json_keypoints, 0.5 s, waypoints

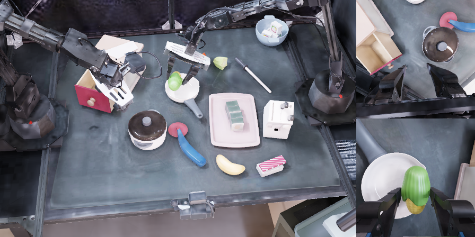R 117 17 54, -11 39 -91, 25 90 36, 44. L -40 203 132, 25 -14 -96, -81 -57 -13, 54. Camera -928 110 1093, 64 -6 -76, -10 -99 -1
{"right": {"points": [130.4, -30.2, 163.4, 109.3, -12.0, 42.4, 125.1, 45.4, 65.1]}, "left": {"points": [-70.4, 218.9, 246.5, -69.9, 181.7, 126.6, -10.1, 223.6, 136.6]}}

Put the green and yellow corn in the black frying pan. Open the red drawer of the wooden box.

{"right": {"points": [128.8, -31.5, 145.5, 108.8, -8.1, 27.0, 120.9, 35.8, 43.6]}, "left": {"points": [-76.0, 203.7, 253.3, -81.0, 167.2, 133.3, -18.3, 205.1, 141.8]}}
